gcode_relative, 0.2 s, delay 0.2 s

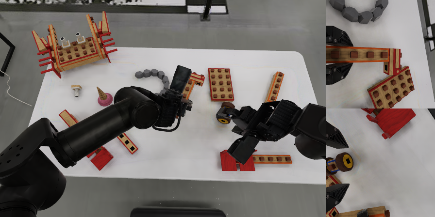R 442 -138 82, 30 20 -93, 53 78 34, 72. L 541 13 45, 50 -27 -82, -38 -92 8, 31. Camera 213 86 740, 39 1 -92, 2 -100 0

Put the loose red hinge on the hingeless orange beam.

T1 G91 G1 X1.4 Y0.2 Z6.4 A3.5 B3.3 C-1.1 S73.3
T2 G91 G1 X-19.1 Y6.4 Z1.0 A-1.1 B-1.1 C-4.8 S0.0
